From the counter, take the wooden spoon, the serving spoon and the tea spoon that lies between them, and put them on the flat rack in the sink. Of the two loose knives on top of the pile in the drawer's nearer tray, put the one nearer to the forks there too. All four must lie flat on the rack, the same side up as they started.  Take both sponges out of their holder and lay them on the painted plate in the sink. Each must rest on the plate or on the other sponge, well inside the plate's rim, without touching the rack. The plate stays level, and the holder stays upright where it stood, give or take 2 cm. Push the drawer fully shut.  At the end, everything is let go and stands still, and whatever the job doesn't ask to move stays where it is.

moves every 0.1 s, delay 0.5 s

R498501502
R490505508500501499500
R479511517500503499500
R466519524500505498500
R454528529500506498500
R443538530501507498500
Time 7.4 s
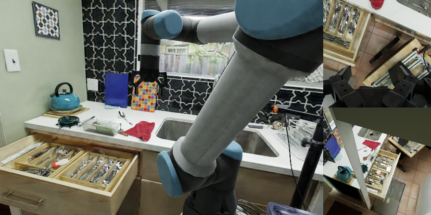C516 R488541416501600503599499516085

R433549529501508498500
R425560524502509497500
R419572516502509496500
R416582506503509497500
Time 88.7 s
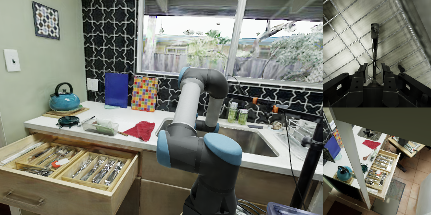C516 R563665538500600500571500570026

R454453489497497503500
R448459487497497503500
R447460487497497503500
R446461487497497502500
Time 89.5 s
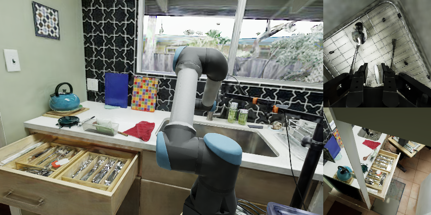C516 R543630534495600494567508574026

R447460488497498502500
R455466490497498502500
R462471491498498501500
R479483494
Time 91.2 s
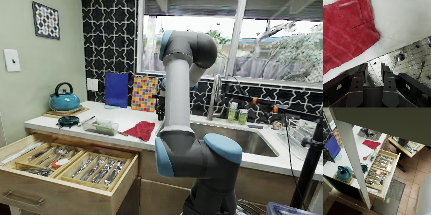C516 R505604525490598486561517577026

R372499493495495506500
R398501492496496505500
R379502477494495504500
R363502460493494505500
R381503464493495504500
R406505460494496503500
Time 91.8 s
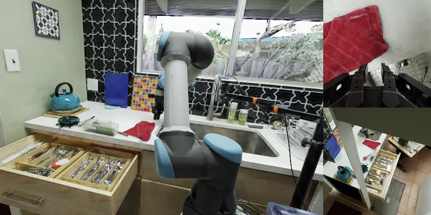C516 R490602525488598484559520578026

R437505468495497501500
R448506474496497501500
R488506493
R500506500
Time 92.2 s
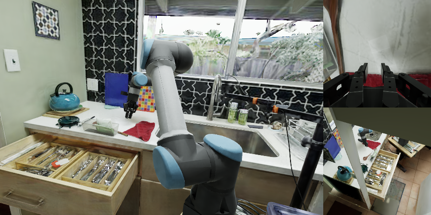C516 R437601513482595475551530581026

R500506500
R501506500
R501506500
R500504500
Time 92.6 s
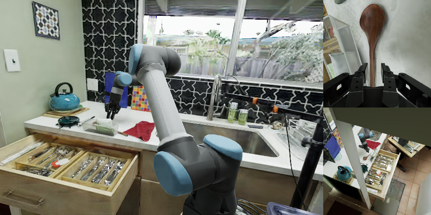C516 R421601505482594471548534581026

R500503500
hold
hold
hold
R495513496502500498500
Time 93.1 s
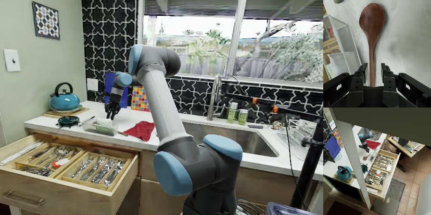C516 R421602505482594471548534581026

R484536488506500496500
R479544485508500495500
R486529490506500497500
R495509497
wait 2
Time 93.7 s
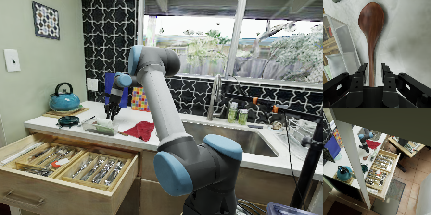C516 R420605504483595472549533581026

hold
R499499499
R499499499
R499499499500500500474
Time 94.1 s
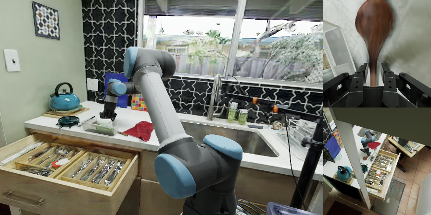C516 R416614501487597477550526583026

R499499499500500500474
R499499499500500500475
R499500499500500500485
R499500499500500500485
R499500499500500500485
hold
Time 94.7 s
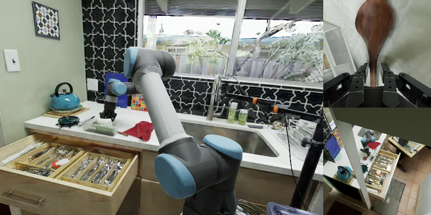C516 R416614501487597477550526583020

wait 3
R502489503
R505479508
R513465513
R520458516
R525461514501501500490
R526469511501502500490
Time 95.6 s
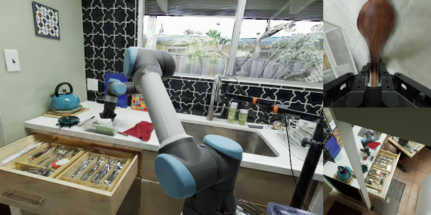C516 R415614501487597477550526583015

R517482506
R509489504
R502494502
R502495502
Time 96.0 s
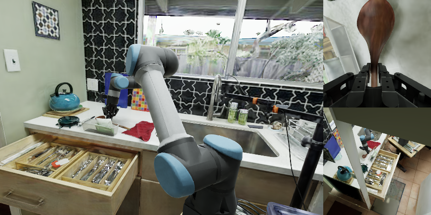C516 R421602505487596477550526582015

R501496501
R501497501
R500498501
hold
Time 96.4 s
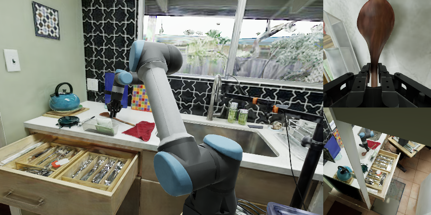C516 R425599506487597477551526582015

hold
R512502507500502500490
R544504524500508500490
R590508544500515500490
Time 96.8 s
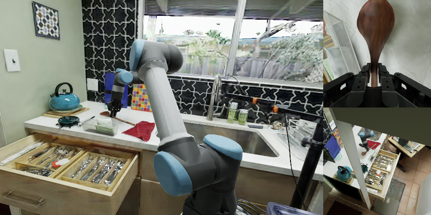C516 R425598507487597478551526582015

R632511556501522501490
R595508538501515501490
R608509532501518500490
R629511526501521500490
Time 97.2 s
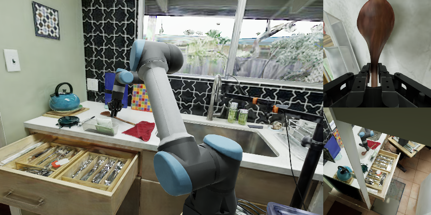C516 R428598508487597478553526581015

R614510521501518500490
R606508510501517500490
R605509501501517500490
R623511496501521500490
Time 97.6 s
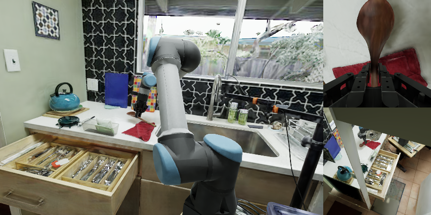C516 R466601524482596481569526568015

R578507493501513500490
R534503497501506500490
R508500500
R500499502
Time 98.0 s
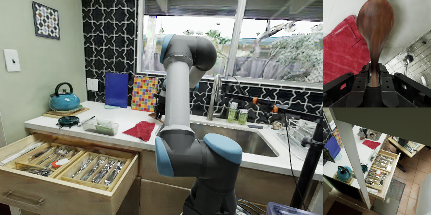C516 R514606529478597487585526547015

hold
hold
hold
hold
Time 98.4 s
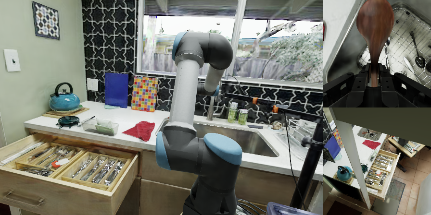C516 R534607527476597490589526537015

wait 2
R502513503
R509546510
R518589515
R524623512
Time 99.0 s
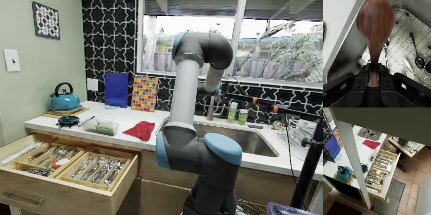C516 R534607528476597490589526537015

R525633503
R521620495
R514583492
R506541495
R502513498
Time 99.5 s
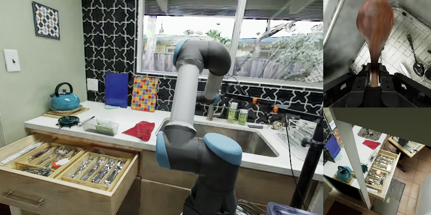C516 R538627532476597491589525537014

R500505499
R500505498
R500505498
R500503499
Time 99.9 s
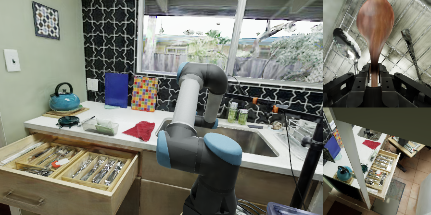C516 R544664531476597491589526537014

hold
hold
hold
hold
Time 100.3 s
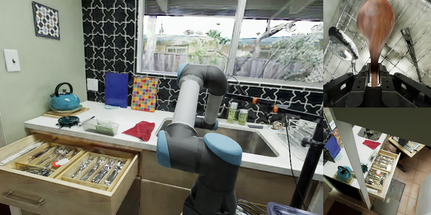C516 R545665531476597491589526537014

hold
R500503500
R500506500
R500506500
R500504500
R500502500500500500514
R501501501500500500512
R501500501500500500512
R500500500500500500505
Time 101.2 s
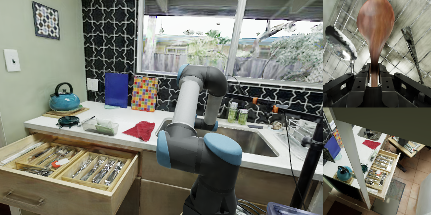C516 R545667530476597490589526537014

hold
hold
hold
hold
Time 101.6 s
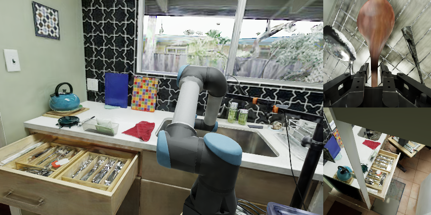C516 R545668531476597490589526537027

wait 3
R500486500
R500472500
R500451500501498499500
R500440501501495499500
R496433498502492499500
R491434495502491499500
R479439487503490498500
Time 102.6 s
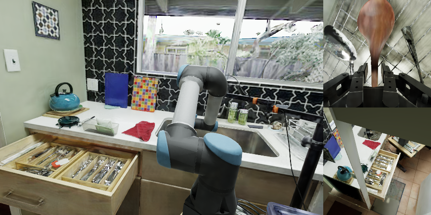C516 R545664530476597490589526537026

R471443481503489497500
R461451475503489497500
R458455473502489498500
R455459471502490498506
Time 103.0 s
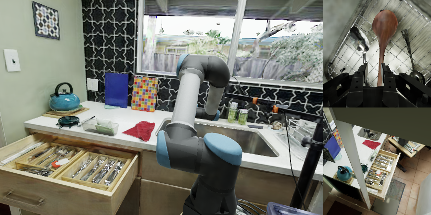C516 R544643529478597490586524544026

R455459470502490498506
R455459469503490498508
R455459469503490499500
R455460469503490498500
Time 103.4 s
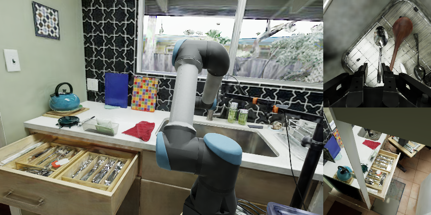C516 R534627523482598490581520555026

R454460470502490498500
R455460469502490498500
R455460469502490498500
R455461469502490498506
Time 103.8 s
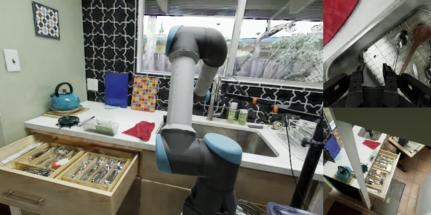C516 R517613512486599491574517565033

R455461469502490498506
R462466474502492499507
R469471478502494499500
R483483489502497499500
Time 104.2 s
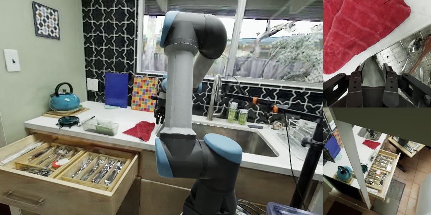C516 R499598499489599492565513575035

R492490495
R499496500
R499496500
R499496500
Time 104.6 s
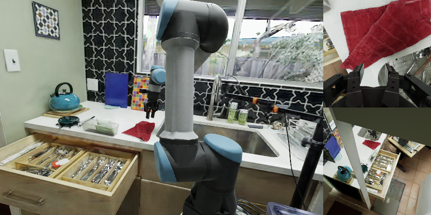C516 R485587490492599493557510582041

R499497500
R499498500
hold
hold
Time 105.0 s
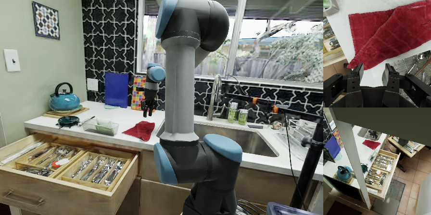C516 R483586488493600494556509582042

hold
hold
R488499503500498500500
R454498510501492499500
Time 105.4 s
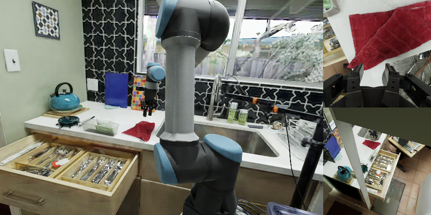C516 R483585488493600494556509582042

R408500514502485497500
R369505508503480495500
R355511493504479495500
R367514480504481496500
R409513479502487498500
R458510488500494499500
R491507496
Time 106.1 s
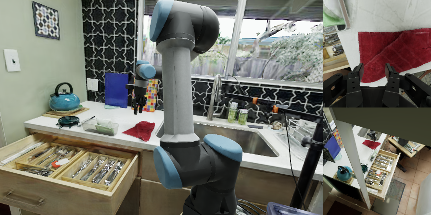C516 R462583492495600496546506589042

R501506499
R501506499
R501506499
R501504500
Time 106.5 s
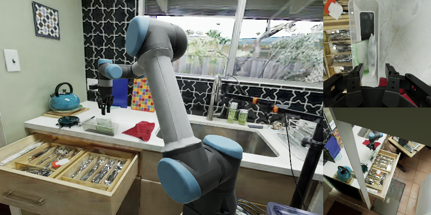C516 R418586487499600500525500597042

R501503500
hold
hold
hold
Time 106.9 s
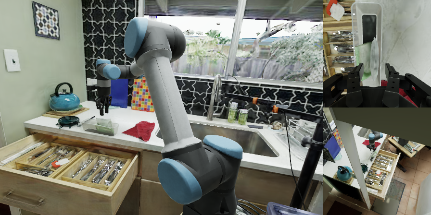C516 R418586486500600500525500597042

hold
R500512501
R500533502
R501542502
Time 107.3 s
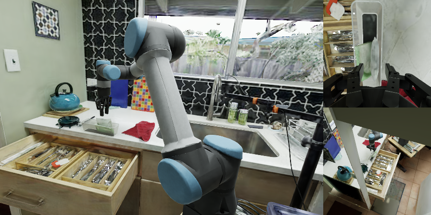C516 R418587486500600500525500597042

R501527502
R500508501
hold
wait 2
R500499501501500500460
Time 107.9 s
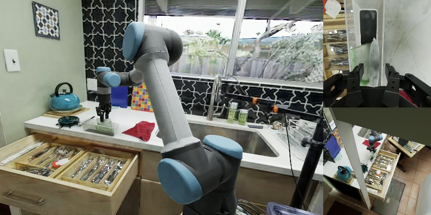C516 R419599486500600499525501597042

R500499501501500500460
R500499501500500500460
R499499500500500500475
R500499500500500500489
R500500499500500500488
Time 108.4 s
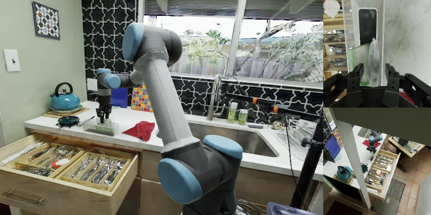C516 R418599487500600499525501597041

R500500500500500500488
hold
hold
hold
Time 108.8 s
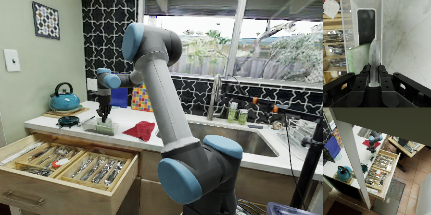C516 R418599487500600500525500597012

hold
R500487500
R500475500
R500457500
R500447500
R512443500501503498490
R524447501502505496490
R539455502503508494490
R545459503504509493490
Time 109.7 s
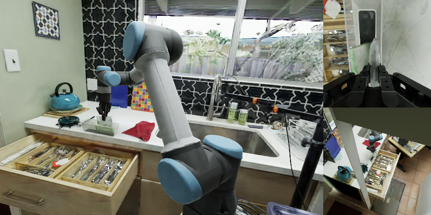C516 R418592487500600500525500597012

R551463502504511493490
R551464502504511492490
R551465502504510492490
R550465502504510492490
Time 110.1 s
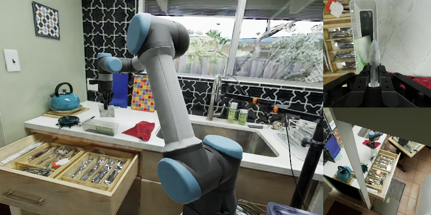C516 R424575487503600501529498596012

R543471501503508494490
R535476500502507495490
R520487499501504497490
R510493499
